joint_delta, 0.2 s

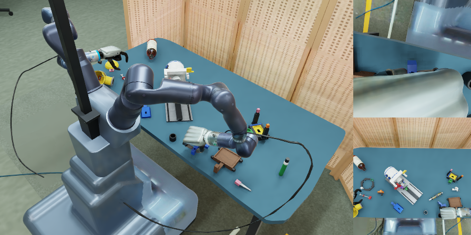R joints 48 -82 -38 -47 -130 92 -16, 235 -259 40, -1 1 -100, -26 97 1, 15, tips -9 94 114, -27 109 145, -30 77 98, -43 78 81, -58 81 72. L joints -25 -74 18 -93 67 91 4, 339 373 128, 37 -45 -82, 93 13 35, 55, tips -2 84 128, 14 127 150, 17 78 90, 32 83 76, 51 85 69. Camera -399 -758 994, 52 50 -69, 70 -71 1

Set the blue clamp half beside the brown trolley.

R489491499519498507499485t500500500r500500500 L500500500500500500500505i500500500
